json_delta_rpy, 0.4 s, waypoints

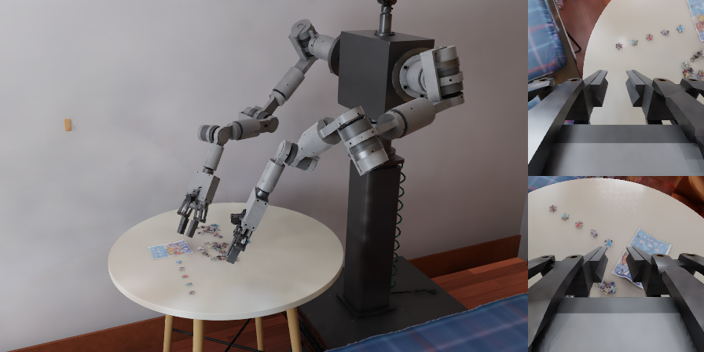R 637 -26 84, 47 31 -83, 55 -84 -1, 28. L 566 267 130, 40 -13 -91, -29 -96 0, 27. Camera 980 1678 908, -32 -88 -34, -94 34 0

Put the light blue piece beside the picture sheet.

{"right": {"position": {"x": -45.2, "y": -74.6, "z": 36.6}, "rotation": {"roll": -4.4, "pitch": 6.8, "yaw": -3.3}, "grip": 0.38}, "left": {"position": {"x": 0.0, "y": 0.0, "z": -0.1}, "rotation": {"roll": 0.0, "pitch": -0.1, "yaw": 0.0}, "grip": 0.35}}
